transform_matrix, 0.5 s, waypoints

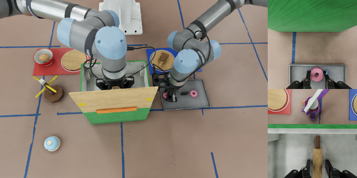R 556 -22 164, 0 0 -100, -3 100 0, 41. L 526 226 16, 0 0 -100, -100 -3 0, 36. Camera 844 2 810, -41 7 -91, 6 100 4
right matrix: -0.999 -0.034 0.005 0.556 -0.034 0.999 -0.001 -0.022 -0.005 -0.001 -1.000 0.164; gripper: 0.041
left matrix: 0.030 -1.000 0.002 0.526 -1.000 -0.030 0.002 0.226 -0.002 -0.002 -1.000 0.016; gripper: 0.036

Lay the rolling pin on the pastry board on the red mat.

right matrix: -1.000 -0.030 0.006 0.556 -0.030 1.000 0.002 -0.023 -0.006 0.001 -1.000 0.162; gripper: 0.000
left matrix: 0.031 -1.000 0.002 0.526 -1.000 -0.031 0.004 0.226 -0.004 -0.002 -1.000 0.016; gripper: 0.000
